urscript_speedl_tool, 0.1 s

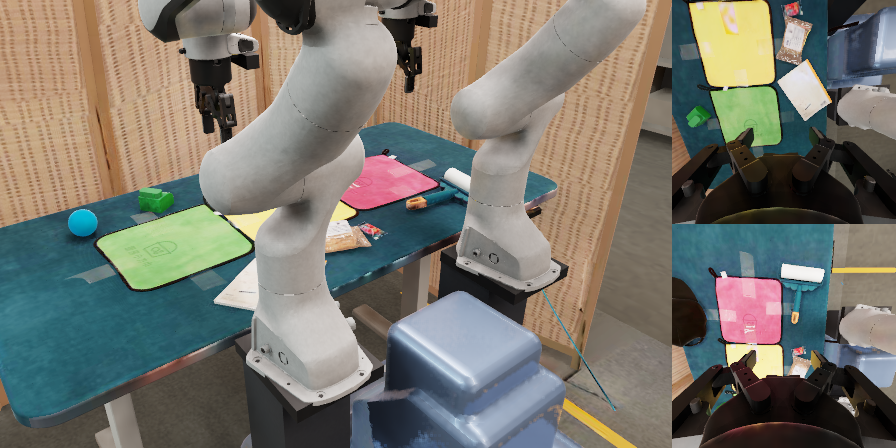R 137 379 1358, 0 100 -2, 58 -2 -82, 85. L -232 396 1075, 0 100 -1, 53 0 -85, 85. Camera 692, 0 48 88, 100 1 0

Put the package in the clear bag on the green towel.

speedl(in_tool([0.000, 0.000, 0.000, 0.00, 0.00, 0.00]), a=5) # right
rq_move(0) # right
speedl(in_tool([0.237, 0.042, 0.147, 0.28, 0.03, 0.32]), a=5) # left
rq_move(0) # left
